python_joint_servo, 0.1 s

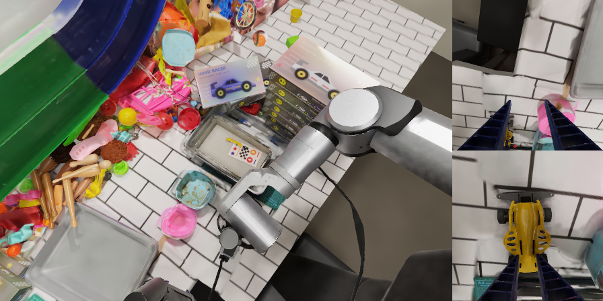R joints -76 -27 86 -92 -65 75 -109, 307 -26 38, 1 1 -100, 96 29 1, 27. L joints -50 67 -52 -117 71 84 -80, 314 219 126, 0 2 -100, 94 33 1, 51. Camera 310 38 771, 22 -26 -94, -76 -66 1
right.servo_j([-1.325, -0.469, 1.503, -1.611, -1.132, 1.301, -1.900])
right.gripper.move(0.027)
left.servo_j([-0.868, 1.164, -0.906, -2.047, 1.240, 1.462, -1.391])
left.gripper.move(0.051)

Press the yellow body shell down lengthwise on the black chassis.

right.servo_j([-1.315, -0.463, 1.510, -1.599, -1.124, 1.291, -1.905])
right.gripper.move(0.000)
left.gripper.move(0.052)
